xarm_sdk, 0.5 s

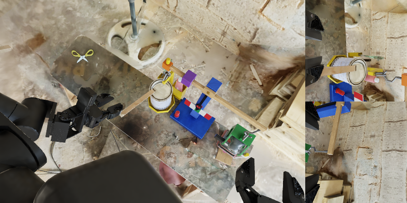R 367 -216 424, 92 20 -34, 22 -98 0, 82. L 292 307 246, 76 -6 -64, -8 -100 0, 32. Camera 148 18 995, 29 21 -93, 58 -81 0
right.set_servo_cartesian([366.7, -216.0, 423.8, 179.2, -70.3, 13.4])
right.set_gripper_position(850)
left.set_servo_cartesian([292.1, 307.5, 245.6, -180.0, -50.0, -4.8])
left.set_gripper_position(330)

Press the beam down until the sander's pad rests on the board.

finish()
